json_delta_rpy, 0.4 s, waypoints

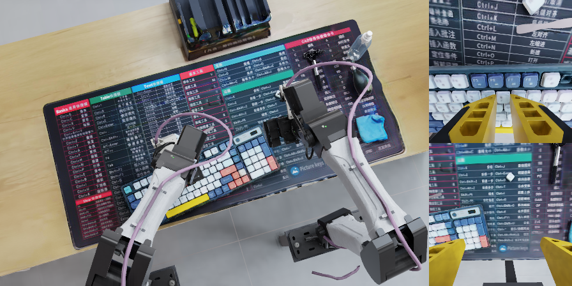R 271 -219 141, 31 0 -95, 0 -100 0, 94. L 245 73 38, 10 3 -99, 14 -99 -2, 16. Camera 53 43 1223, 21 -7 -98, -28 -96 0

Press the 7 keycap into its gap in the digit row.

{"right": {"position": {"x": -0.1, "y": 0.0, "z": -0.1}}, "left": {"position": {"x": -1.6, "y": -0.7, "z": 4.4}, "rotation": {"roll": -0.4, "pitch": -0.4, "yaw": 0.0}, "grip": 0.21}}
